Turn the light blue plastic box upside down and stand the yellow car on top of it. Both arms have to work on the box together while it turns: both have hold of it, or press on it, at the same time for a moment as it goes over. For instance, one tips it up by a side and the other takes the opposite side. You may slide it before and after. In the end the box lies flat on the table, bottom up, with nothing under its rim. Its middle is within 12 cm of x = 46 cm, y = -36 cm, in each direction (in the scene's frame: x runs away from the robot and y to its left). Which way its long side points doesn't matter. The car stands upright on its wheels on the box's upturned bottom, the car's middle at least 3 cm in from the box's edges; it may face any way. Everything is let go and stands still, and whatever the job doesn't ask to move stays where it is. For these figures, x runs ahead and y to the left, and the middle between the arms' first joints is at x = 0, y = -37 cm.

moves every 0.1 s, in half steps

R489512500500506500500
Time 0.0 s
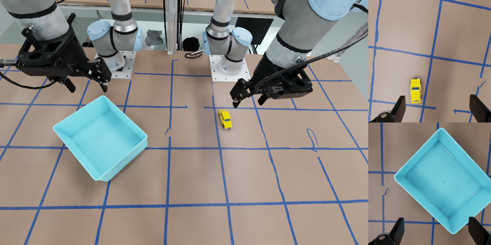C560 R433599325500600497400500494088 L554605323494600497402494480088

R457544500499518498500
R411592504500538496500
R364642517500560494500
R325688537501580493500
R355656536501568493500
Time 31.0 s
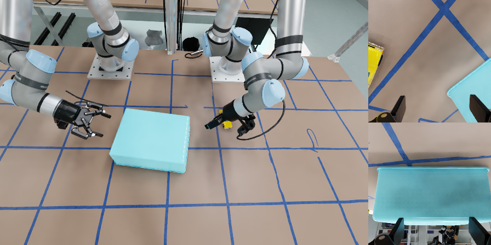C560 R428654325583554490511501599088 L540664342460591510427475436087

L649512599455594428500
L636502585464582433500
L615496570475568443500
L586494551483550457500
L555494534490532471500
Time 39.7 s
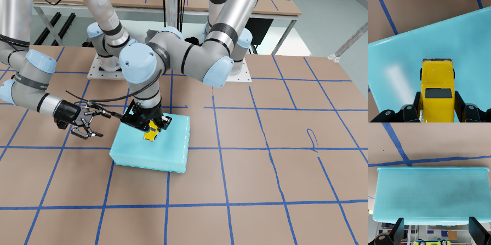C560 R428654325583554490511501599088 L477640319500600500407500538048

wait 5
L500508500
L500518500
L500528500
L500536500
L500540500
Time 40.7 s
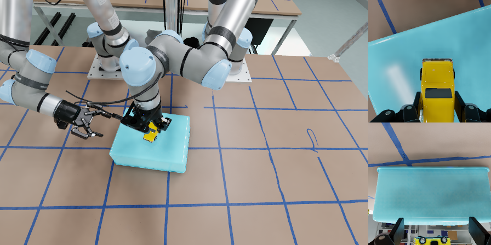C560 R428654325583554490511501599088 L477643319500600500407500538048

L500542500
L500540500
L500538500
L500532500
L502526499
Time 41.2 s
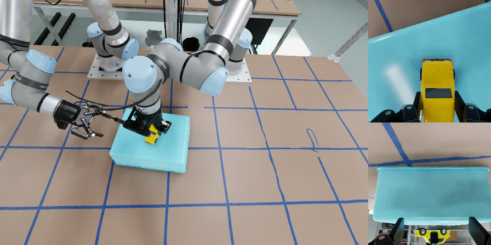C560 R428654325583554490511501599088 L477648319500600500407500538048

L502518499500500500524
L502512499500500500524
L502506499500500500524
L502504499500500500524
L502502499500500500520
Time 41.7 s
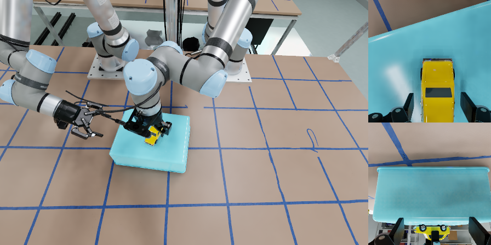C560 R428654325583554490511501599088 L477650319500600500407500538069

hold
hold
hold
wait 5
L499488503500500500515
L499476503500500500515
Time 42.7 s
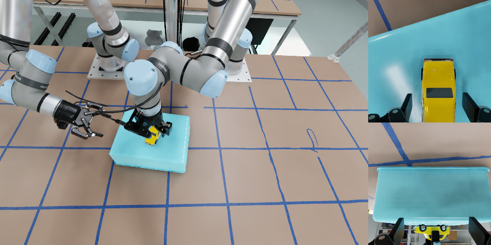C560 R428654325583554490511501599088 L477650319500600500407500538072

L498464501500500500515
L497452499501500502515
L497448499
L497446499
L500446500
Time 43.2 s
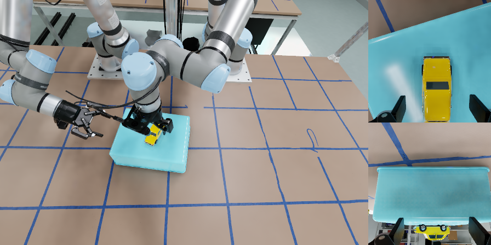C560 R428654325583554490511501599088 L477644319500600501407500538087

L499446498
L500446500
L499446498
L499446498
L499446498
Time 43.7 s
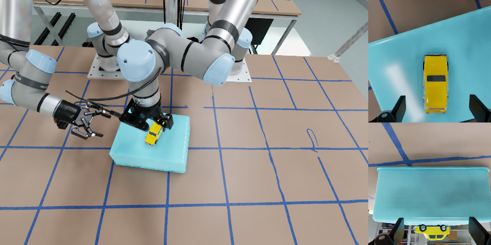C560 R428654325583554490511501599088 L477637319500600501407500538087

L500458500
L500468500
L500480500
L500486500
L499490498
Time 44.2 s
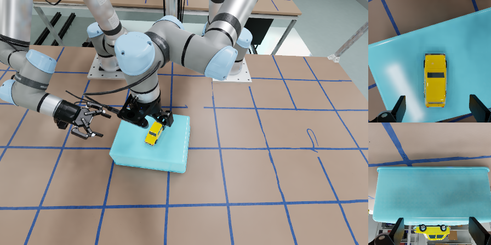C560 R428654325583554490511501599088 L477633319500600501407500538087

L499492498
L499494498
hold
hold
hold
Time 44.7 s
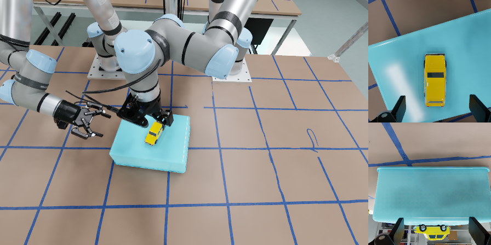C560 R428654325583554490511501599088 L477632319500600500407499538087

hold
hold
hold
hold
hold
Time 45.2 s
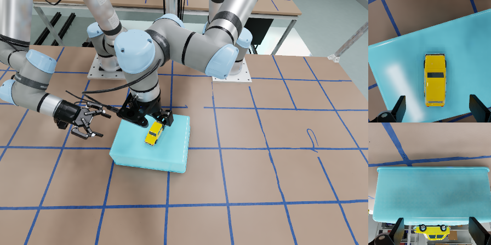C560 R428654325583554490511501599088 L477632319500600500407499538087

hold
hold
hold
hold
hold
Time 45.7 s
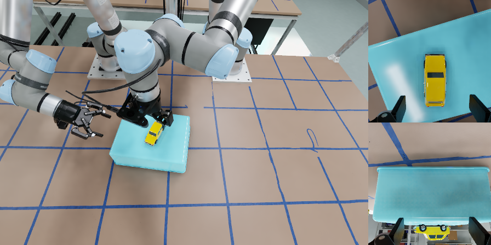C560 R428654325583554490511501599088 L477632319500600500407499538087

done
